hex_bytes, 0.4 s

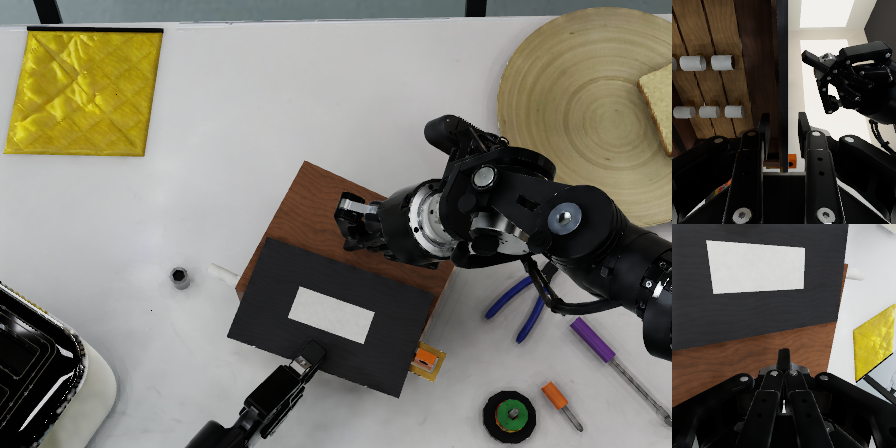R 20 1003 335, -47 87 17, -82 -50 29, 0. L -24 1040 218, 65 0 76, 1 -100 -1, 27. Camera 1175, 0 94 33, 100 0 0

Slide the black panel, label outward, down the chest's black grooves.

800800800800800800FFF7ED7FD7FD8018017F6B86
